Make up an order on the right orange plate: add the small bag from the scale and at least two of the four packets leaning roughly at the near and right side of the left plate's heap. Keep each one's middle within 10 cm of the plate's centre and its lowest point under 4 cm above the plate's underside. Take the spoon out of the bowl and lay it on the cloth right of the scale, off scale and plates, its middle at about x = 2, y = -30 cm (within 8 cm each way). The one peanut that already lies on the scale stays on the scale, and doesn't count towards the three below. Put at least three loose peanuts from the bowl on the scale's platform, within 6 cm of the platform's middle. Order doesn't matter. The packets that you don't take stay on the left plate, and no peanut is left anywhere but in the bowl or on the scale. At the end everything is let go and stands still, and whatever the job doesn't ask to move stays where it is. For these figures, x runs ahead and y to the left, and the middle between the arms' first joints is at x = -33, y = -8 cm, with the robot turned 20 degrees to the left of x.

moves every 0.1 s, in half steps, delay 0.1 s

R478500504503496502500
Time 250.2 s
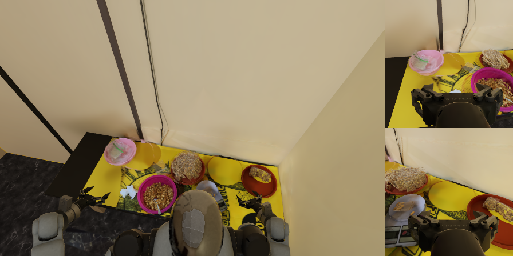C551 R586787361475557578595499531102e586751215 L387753352528560575595495469102e398719212

R457502509507492505500
R416504514513484509489e517492500
R388504519516478512489e525494506
R368512517514472515484
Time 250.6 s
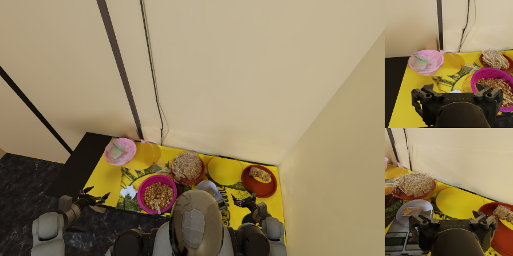C551 R575787363466550580592500539097e587752215 L387753352528560575595495469102e398719212

R365508522517472514490
R361508524518472515486
R361508524520472517490
R362508522518472515485
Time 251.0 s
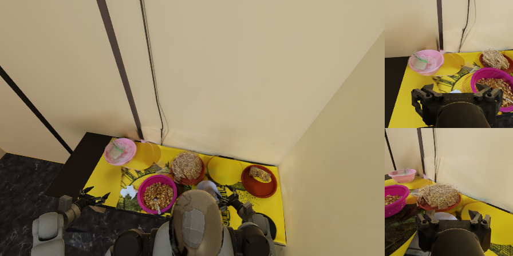C551 R548787368446535577583502556080e589757221 L387753352528560575595495469102e398719212

R361508517518472515490e509552560
R364504512515468513486e515550569
R372508505512464511490
R394502501496454502488
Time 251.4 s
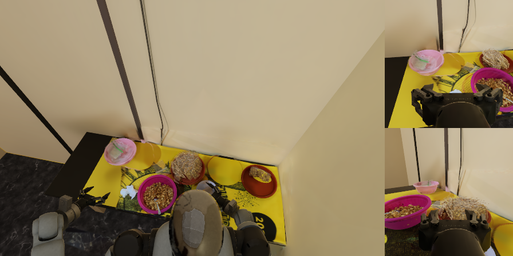C551 R520788371428519567568502573064e592767235 L387753352528560575595495469102e398719212

R413506495479444492493
R428492498478440487491
R429492496478440487494
R432494496478442489491
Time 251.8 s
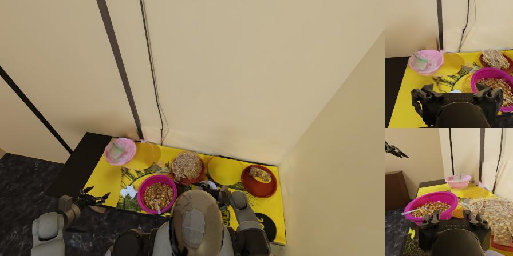C551 R502788369409530530535512593052e600776263 L387753352528560575595495469102e398719212

R433496491476442488493
R436498489475442487490
R438498490476442488493
R442502488476442488482e470446692
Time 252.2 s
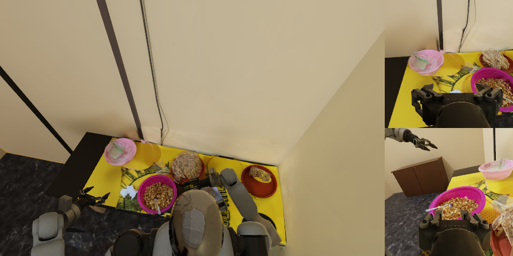C551 R489787365409538484495528596041e601775301 L387753352528560575595495469102e398719212

R446504486475440487484e454430686
R458512487478456482489
R458510487481472482500
R467510481486504478500
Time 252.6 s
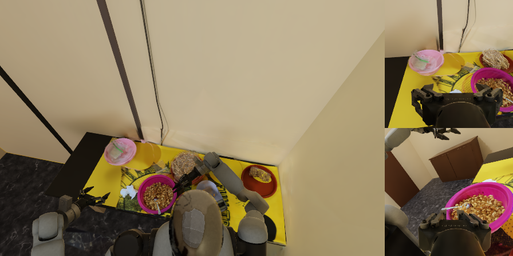C551 R478787361425539447466545582025e594765331 L387753352528560575595495469102e398719212

R472510485492528473500
R482510473497534473500
R490522473497538463500e602316577
R495530465494542459500e573336559
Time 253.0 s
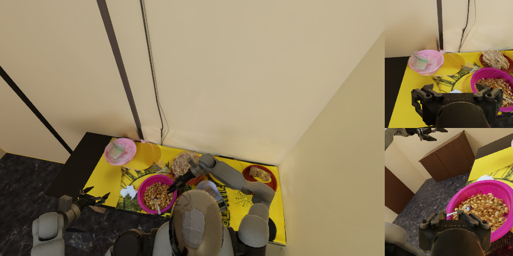C551 R470786359422545456484553583025e601750341 L387753352528560575595495469102e398719212

R499532460493544458500e547372541
R501528457493544461500e525418523
R498522454494540464500e508460513
R495514452495536469500
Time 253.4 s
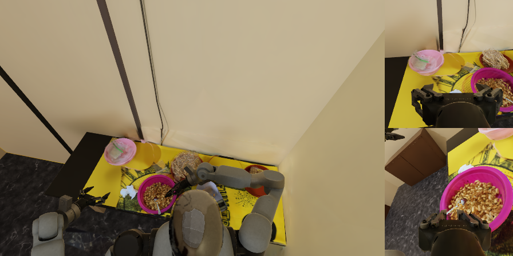C551 R468790355425563478524557579025e609730348 L387753352528560575595495469102e398719212

R490508456495532472500
R484506457496532475500e460484533
R482504463497534476500e443480543
R488508462497532473500
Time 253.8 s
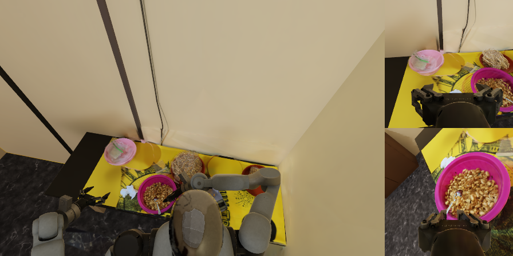C551 R466793349436577495556551565025e604729353 L387753352528560575595495469102e398719212

R486508461495532472500
R486504468495526479500
R486500475498520486500
R494502488500510493500
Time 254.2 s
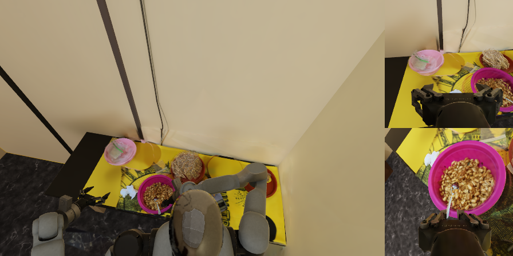C551 R464795344451587505577541548025e591729359 L387753352528560575595495469102e398719212

R495500489e488512499
R501500498e501510496
hold
hold
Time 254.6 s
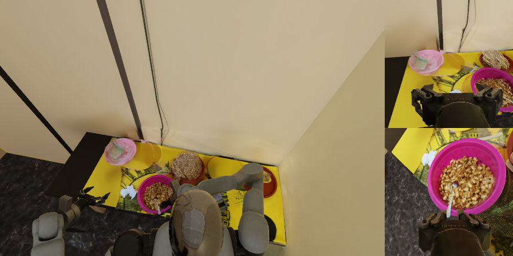C551 R463795342453588506579539547025e587731360 L387753352528560575595495469102e398719212

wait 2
R490512503500502500500
R480524508500504500500
R470544508
R465554507498504499500
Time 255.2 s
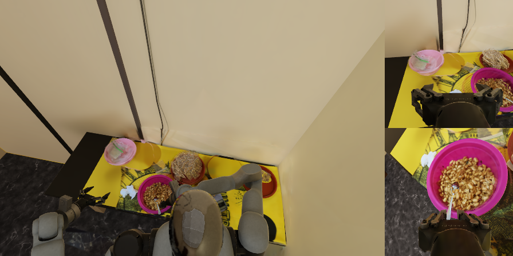C551 R461798343453588507580539546025e585733359 L387753352528560575595495469102e398719212

R475548504e474540489
R479536502e484536488
R487524501
R487518501
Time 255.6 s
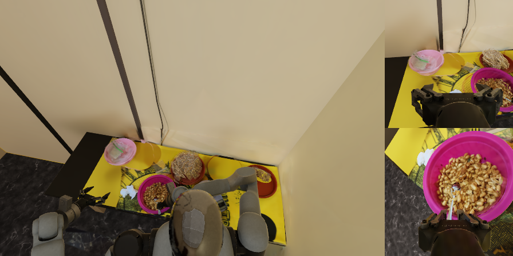C551 R456806344453588508581539544025e580739358 L387753352528560575595495469102e398719212

R493512500500500500476
R496506499500498500476
R497502500500498500485
R498502499500500500493e501508496
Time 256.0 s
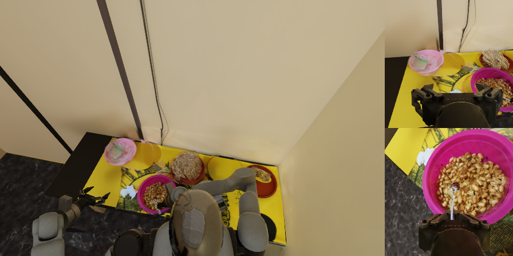C551 R455808344453588507580539545008e579740358 L387753352528560575595495469102e398719212

R500502500500500500493e501510496
R498502499500500500493
hold
hold
